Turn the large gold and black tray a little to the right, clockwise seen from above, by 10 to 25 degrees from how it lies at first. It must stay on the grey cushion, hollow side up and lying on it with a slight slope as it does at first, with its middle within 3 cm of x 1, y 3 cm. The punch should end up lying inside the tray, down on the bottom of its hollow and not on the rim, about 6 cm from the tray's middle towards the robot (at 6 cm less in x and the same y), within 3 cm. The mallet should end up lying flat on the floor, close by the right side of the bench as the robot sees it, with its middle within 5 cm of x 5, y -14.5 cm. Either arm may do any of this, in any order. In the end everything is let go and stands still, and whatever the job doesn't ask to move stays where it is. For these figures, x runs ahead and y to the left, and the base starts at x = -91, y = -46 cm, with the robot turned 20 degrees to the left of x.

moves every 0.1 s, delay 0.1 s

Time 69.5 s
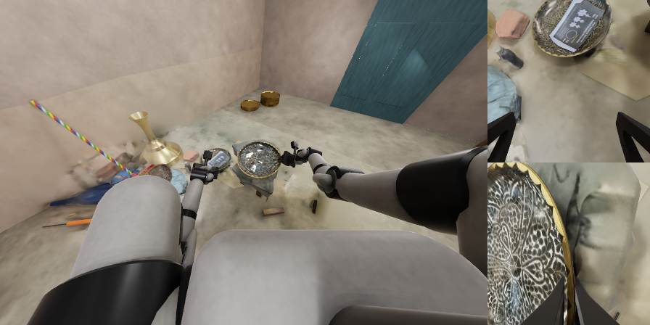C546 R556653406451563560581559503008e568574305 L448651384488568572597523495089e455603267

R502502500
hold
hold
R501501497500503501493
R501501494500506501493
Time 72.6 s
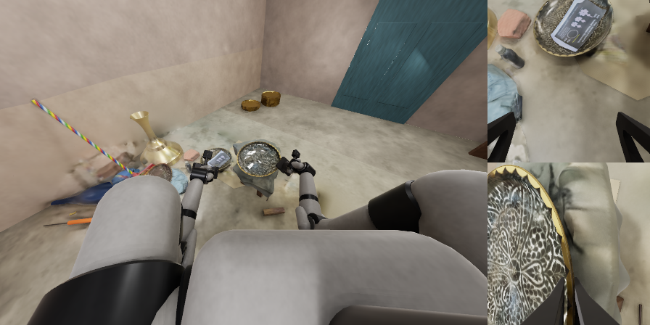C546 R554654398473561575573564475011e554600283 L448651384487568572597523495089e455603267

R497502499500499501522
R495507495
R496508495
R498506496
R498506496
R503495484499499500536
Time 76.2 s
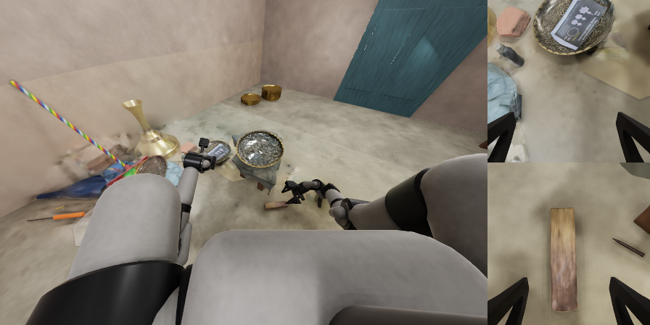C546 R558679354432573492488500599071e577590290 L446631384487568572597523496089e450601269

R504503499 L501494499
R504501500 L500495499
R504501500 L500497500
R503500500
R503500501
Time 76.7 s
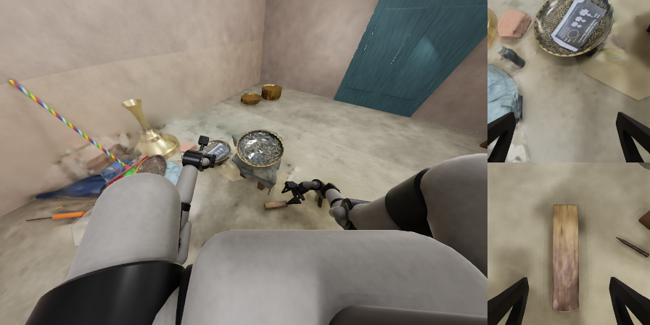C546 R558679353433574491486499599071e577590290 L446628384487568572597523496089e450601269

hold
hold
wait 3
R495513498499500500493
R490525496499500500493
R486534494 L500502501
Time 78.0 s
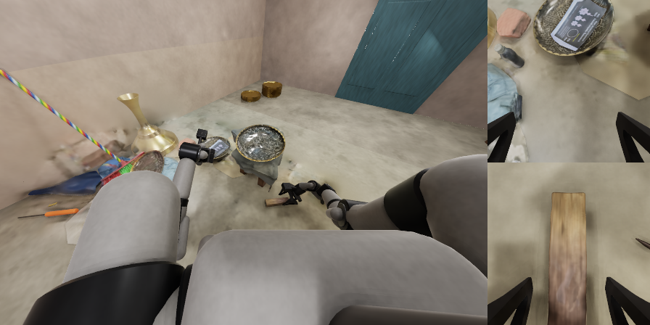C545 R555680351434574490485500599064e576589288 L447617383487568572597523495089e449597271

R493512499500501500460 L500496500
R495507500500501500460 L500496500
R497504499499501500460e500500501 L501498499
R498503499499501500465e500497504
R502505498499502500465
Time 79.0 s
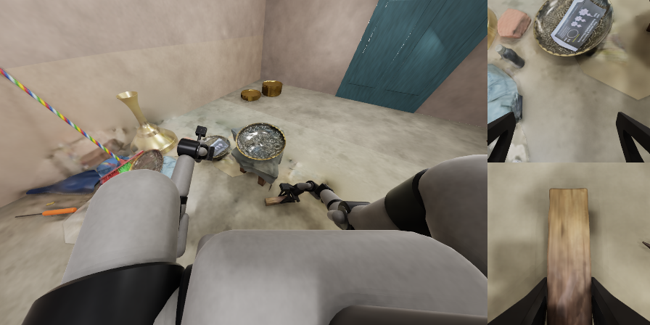C546 R556683348434575490485500599036e580592285 L450616380487568572597523495089e452599269

R499502499e494501502
R499502499e493501502
R500503499e493502502
R500502499e492502503
R499502499e493502502
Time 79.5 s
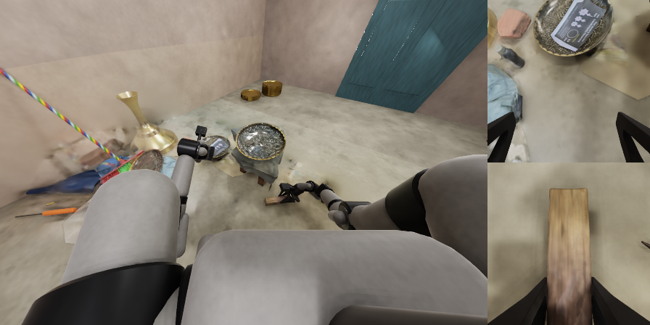C546 R556683348434575491486500599036e581592284 L450616380487568572597523495089e452599269

R503489502500502500490
R502488501
R509482499500504501490
R526482517498514502490e520499488
R532477534500521504490e513494500
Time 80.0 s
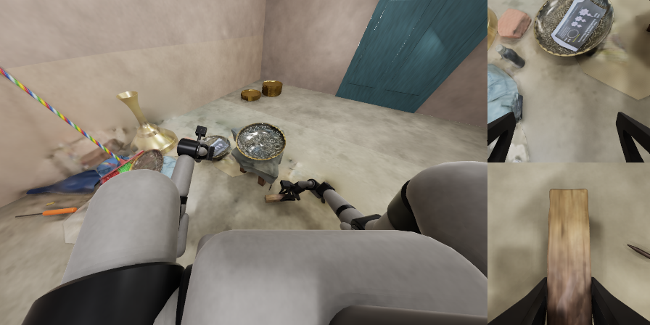C546 R557678349432573495493501600036e588595275 L450616380487568572597523495089e452599269

R532481544501526503490
R527482548503526502490
R514490541502525501490
R505494537502526501490
R500498536502525500490
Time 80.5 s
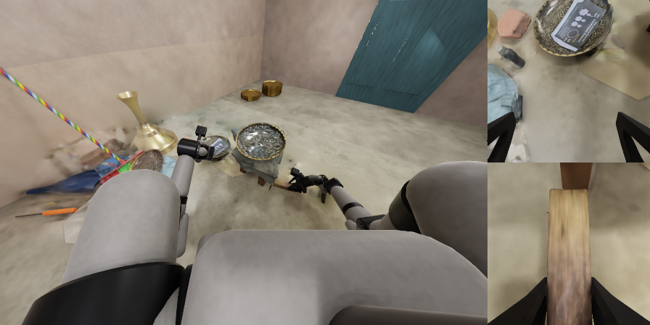C546 R570673367435572525538502593036e589594275 L450616380487568572597523495089e452599269

R501505532501525500490
R501510530500525499490
R501511531499524498490
R500511525499519499490
R499503526501515499490
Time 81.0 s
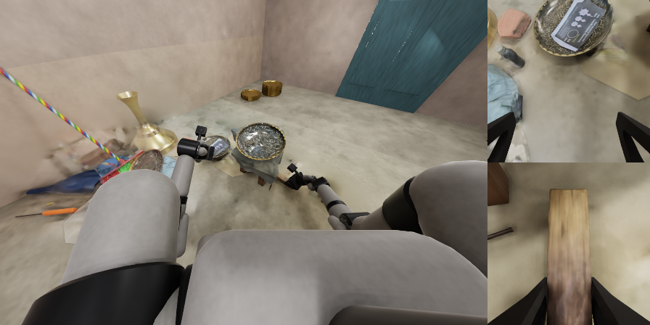C546 R572680379454575548574502567036e580595280 L450616380487568572597523495089e452599269

R499500521502510499490
R497500515503505500490
R496501510502502500490
R499505507e493499512 L499502500
R499503506 L499502500
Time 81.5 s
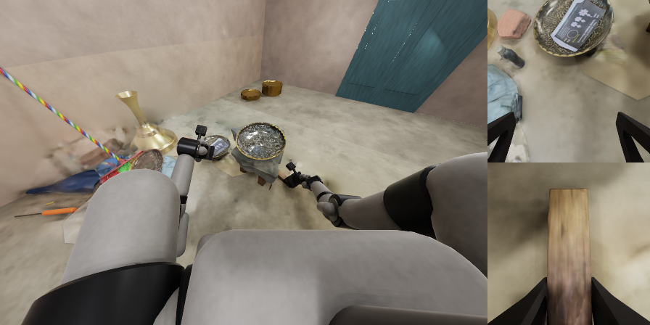C546 R573682384462575554583501556036e574590289 L450615380487568572597523495089e452599269

R498501504
R497500502
R498500501
hold
hold
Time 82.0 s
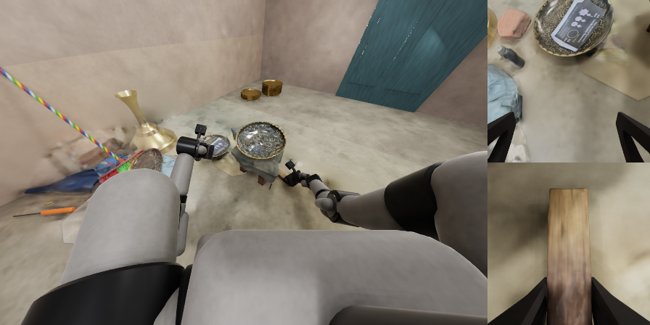C547 R567685379462575554582500557036e567592284 L445618374487568572597523496089e446603263

R502500501
R502501501
R502501501
hold
R496501501
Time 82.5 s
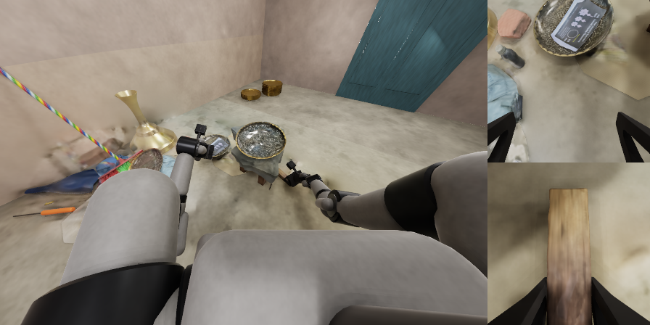C547 R568685379463575555583500556036e568592284 L445618373487568572597523495089e446603263

R497501501
R497501500
R497501500
R499501499
hold
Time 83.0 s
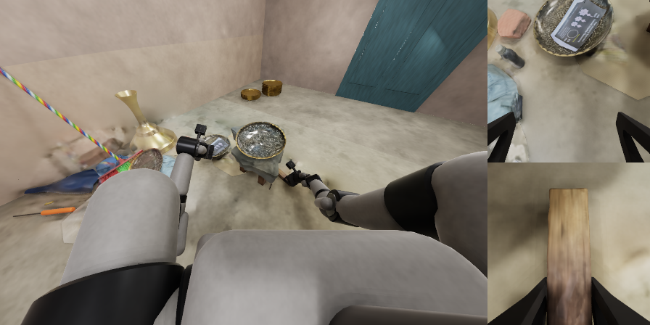C547 R567685379463575555583500556036e567592284 L445618373487568572597523495089e446603263

R502502500
R506501500
hold
R498501500
hold
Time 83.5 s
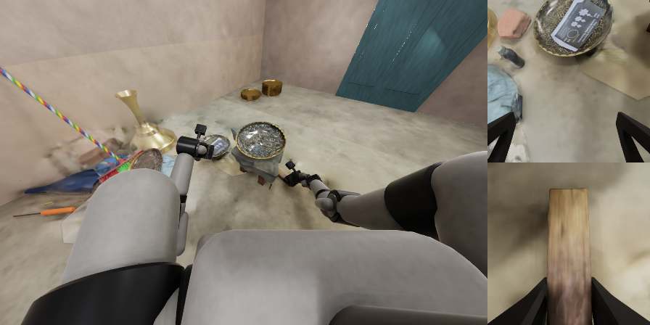C547 R567685379462575554582500557036e568592284 L445618373487568572597523495089e446603263

R503502500
R502501501
hold
R497501500
R498502500
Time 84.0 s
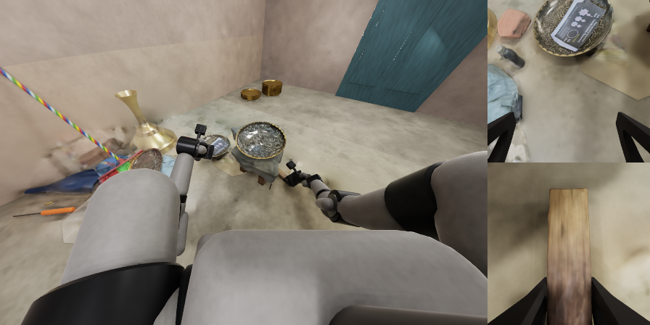C547 R568685379463575555583500556036e568592284 L445618373487568572597523495089e446603263

hold
hold
R498501500
R498501500
hold
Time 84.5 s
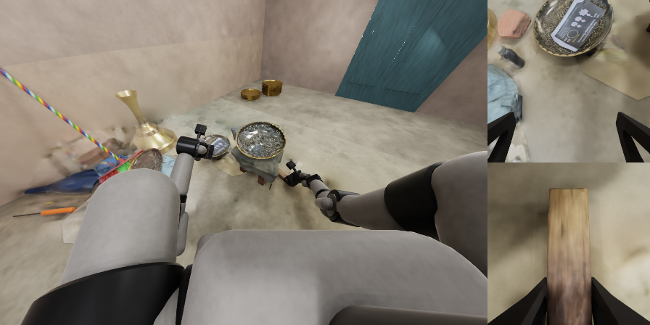C547 R568685379463575555583500556036e567592284 L445618373487568572597523495089e446603263

hold
hold
hold
hold
R501501500500500500523
R501501500500500500523
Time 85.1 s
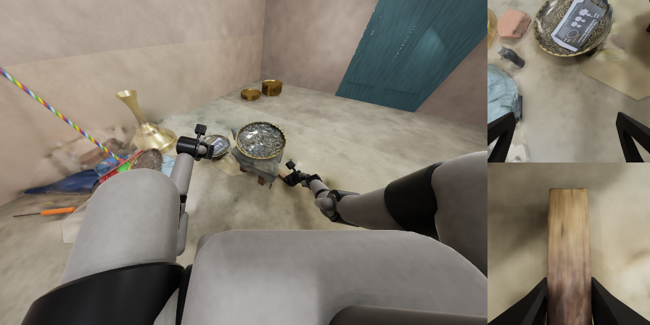C547 R567685379463575555583500556036e567592284 L445618373487568572597523495089e446603263

R500502500500500500520
R501502500
hold
R496501500
R496501500
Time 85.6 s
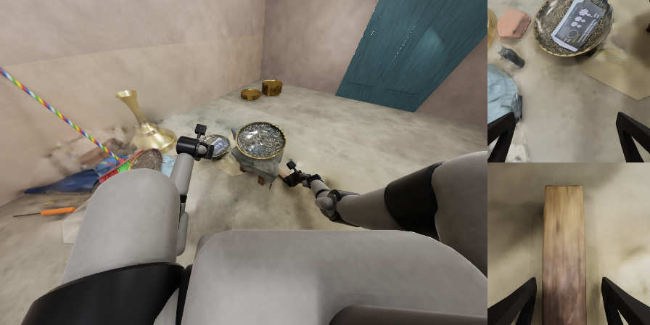C547 R568685379463575555583500556057e568593283 L445618373487568572597523495089e446603263

R514488505503501498500
R507488493500501500500
R515485480e543520457
R518488466497509499533e540519450
R524483465498516497533
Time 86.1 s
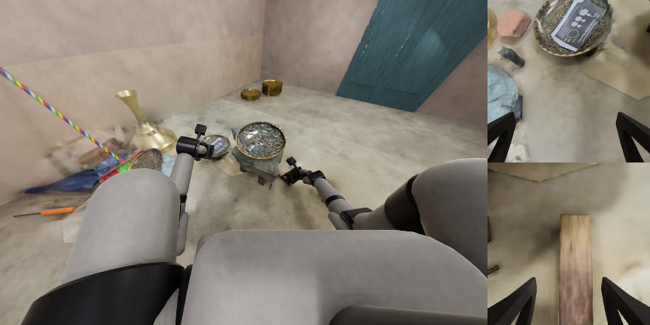C547 R566675378461573556583501556064e576599271 L445618373487568572597523495089e446603263

R513491458499522497519
R498503449499525499500
R481522449499526502500
R475531456499526503500
R473528483501522502500
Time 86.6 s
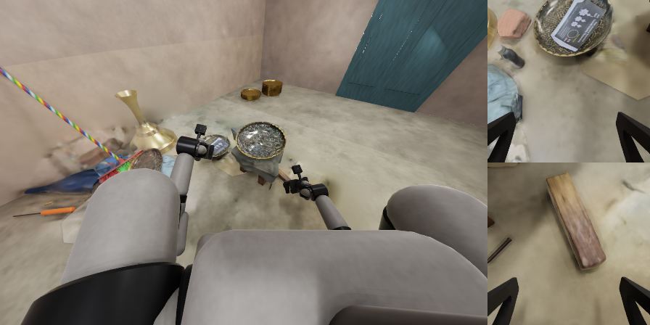C547 R567673358489573567598499518089e575611247 L445618373487568572597523495089e446603263

R475523506503519501500
R481514516504514501500
R485507515503510501500
R495502510502506499500e478501509
R500500505e486501503
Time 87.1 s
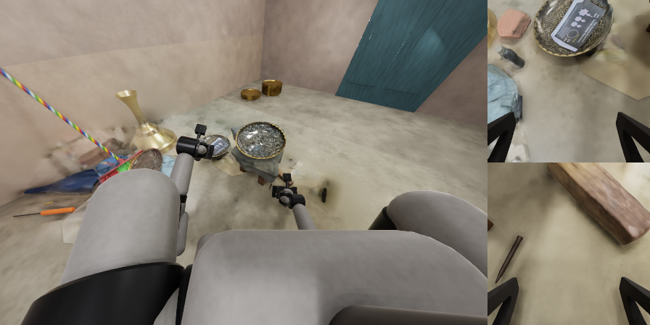C547 R556684358505571570600501492089e557615247 L445618373487568572597523495089e446603263

R502499502
hold
hold
R499501502500502500500
R497501504500503500500
R495501505500504499500
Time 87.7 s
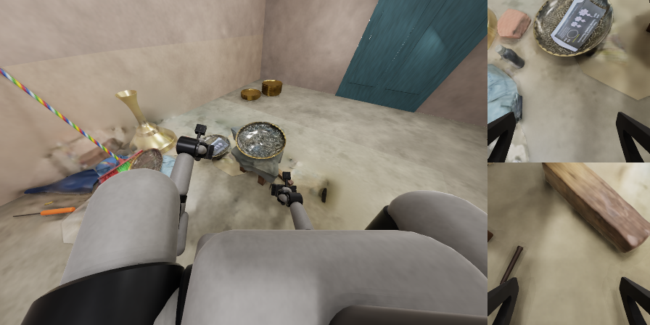C547 R556683360506571571599501490089e553615248 L445618373487568572597523495089e446602263

R496502505500505499500e482499507
R497499506501504499500e483499507
R497499504e496500504 Le500501500
R496502503500502500500
R497504502499503499500
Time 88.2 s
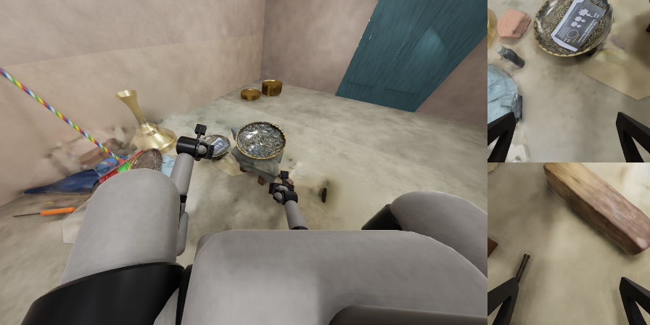C547 R554683361511570570599501484089e547614251 L445618373487568572597523495089e446602263

R497501506500504499500
R495498509501505500500
R497499507500504500500
R498500505
R499501505
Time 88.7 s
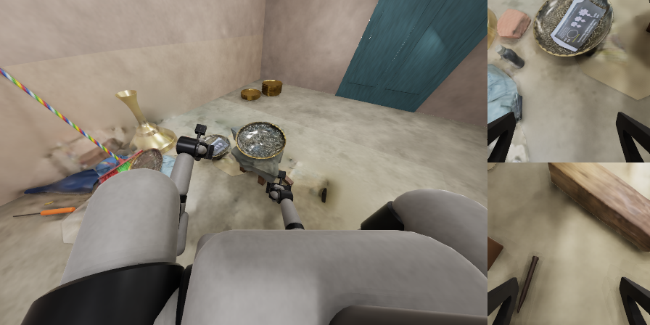C547 R551684363514571569598501479089e544613254 L445618373487568572597523495089e446602263

R499502505
R501502504e483498505
R502502503e481498503
R496502503
R495506499
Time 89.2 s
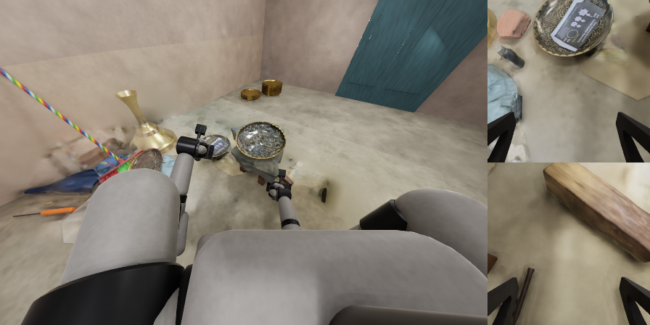C547 R552684365516570569598499478089e540611257 L445618373487568572597523495089e446602263

R500507498
R502504499e489499502
R501503500e486498502
R497503500
R497504500
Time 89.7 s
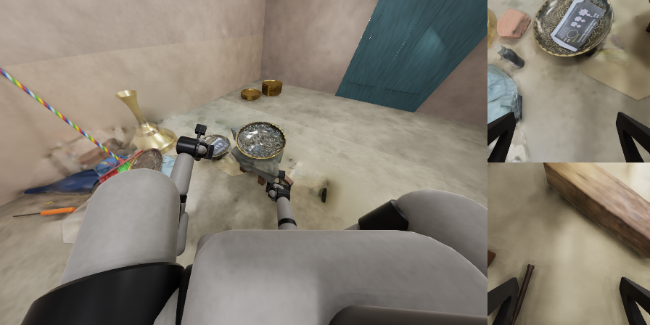C547 R551686365516571569598500478089e537610258 L445618373487568572597523495089e446602263

R500505499
R501504500
R501503501e492498503
R501504500e491498503
R500500500
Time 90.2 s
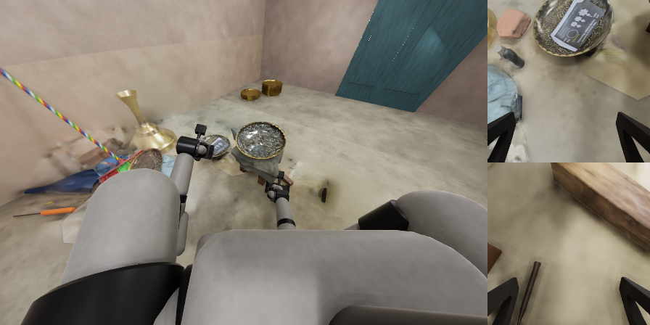C547 R551687365515570569598500478089e536610258 L445618373487568572597523495089e446602263

R500500500
R498499501
hold
R500502500
Re506501500
